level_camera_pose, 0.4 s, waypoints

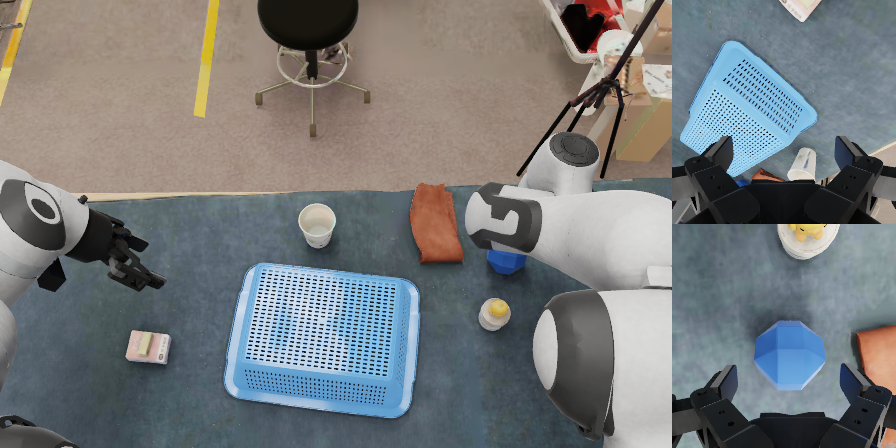R 330 1050 470, 0 100 0, -99 0 16, 85. L -304 900 370, 50 86 0, -51 30 81, 85. Camera 1137, -1 90 44, 100 1 0
R582763368500600500401500516085 L424725342550586500449530581085

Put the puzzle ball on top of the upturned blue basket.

R582776367500600500403500523085 L424725342550586500450530581085
